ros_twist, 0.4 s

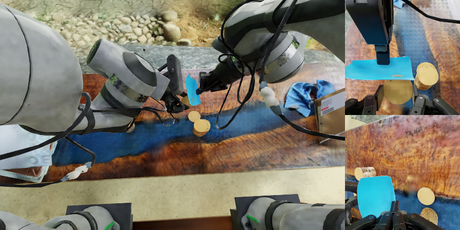R 429 -90 159, 1 57 -82, 2 -82 -57, 0. L 402 -37 137, 3 -64 -77, -100 -4 0, 51. Camera 82 18 720, 42 -1 -91, -5 -100 -1

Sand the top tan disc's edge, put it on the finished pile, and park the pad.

right_twist: {linear: {x: 0.000, y: 0.001, z: 0.000}, angular: {x: 0.01, y: 0.00, z: -0.01}}
right_gripper: {position: 0.000}
left_twist: {linear: {x: 0.001, y: 0.001, z: 0.000}, angular: {x: 0.00, y: 0.00, z: 0.00}}
left_gripper: {position: 0.040}
